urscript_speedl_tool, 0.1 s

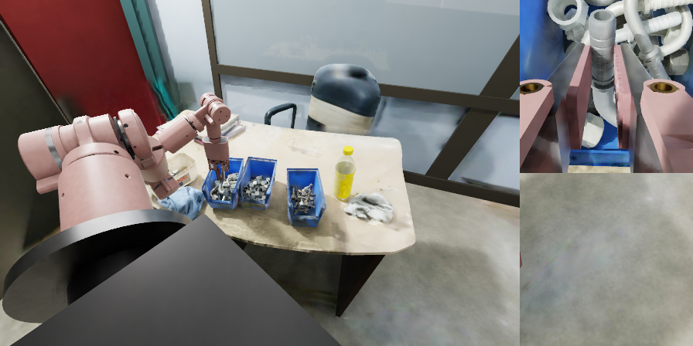R 732 714 38, 52 66 53, 72 -2 -69, 81. L -163 623 674, -2 100 6, 99 3 -10, 12. Base. Head 44 42. Camera 724, 0 67 74, 100 1 0

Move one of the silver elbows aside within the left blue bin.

speedl(in_tool([0.000, 0.000, 0.000, 0.00, 0.00, 0.00]), a=5) # right
rq_move(1) # right
speedl(in_tool([0.119, 0.012, 0.007, -0.08, -0.43, 0.07]), a=5) # left
rq_move(255) # left
set_base([0.000, 0.000, 0.00])
set_head([0.00, 0.00])
